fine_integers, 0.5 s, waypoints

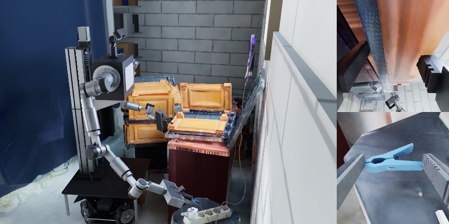R 508 -472 -127, 80 33 -50, 38 -93 -1, 53. L 345 152 25, 67 -74 2, -7 -4 100, 40. Camera 509 -1778 840, -9 93 -34, 100 10 0
50816,-47247,-12688,-25135,-4859,-14555,5341,34531,15240,2539,15017,5099,6442,4022

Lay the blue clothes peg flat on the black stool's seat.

51038,-48080,-14690,-25110,-4825,-14560,1298,34488,15277,2295,15068,5144,6375,0
